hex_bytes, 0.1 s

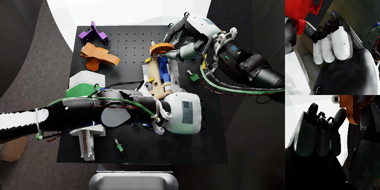R 61 578 396, -98 21 -7, 9 6 -99, 28, tips 40 97 68, 43 47 77, 23 76 1, 39 72 -12, 53 71 -25. L 63 612 165, 0 93 -37, 99 4 10, 10, tips 34 -90 73, 36 -58 79, 15 -76 10, 30 -76 -4, 44 -76 -15. Camera 700, -2 92 39, 100 3 0

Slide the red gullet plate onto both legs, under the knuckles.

8038028067F37FE7F9D9A8017EC7FB7FF8157F98008008008008008008008008008327FE7F0800800800FFF800800800800800800800800800800800800800800800
